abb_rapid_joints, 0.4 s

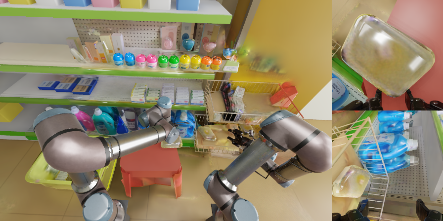R joints 34 -56 129 -141 -17 -22, 555 -453 378, 74 61 -28, 20 18 96, 78. L joints 44 -82 110 -118 -90 -83, 449 49 479, 0 0 -100, -61 79 0, 40. Camera -124 36 1320, 69 1 -72, 3 -100 2
T_ROB_R: MoveAbsJ [33.7,-56.0,128.8,-141.1,-17.2,-22.3], vmax, fine, tool0;
T_ROB_R: g_MoveTo 77.6;
T_ROB_L: MoveAbsJ [44.5,-81.7,109.9,-118.1,-90.4,-82.8], vmax, fine, tool0;
T_ROB_L: g_MoveTo 40.4;

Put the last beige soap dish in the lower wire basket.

T_ROB_R: MoveAbsJ [37.7,-69.8,137.4,-99.7,-20.1,-59.2], vmax, fine, tool0;
T_ROB_R: g_MoveTo 78.2;
T_ROB_L: MoveAbsJ [46.5,-84.9,105.9,-110.8,-90.4,-82.0], vmax, fine, tool0;
T_ROB_L: g_MoveTo 40.0;
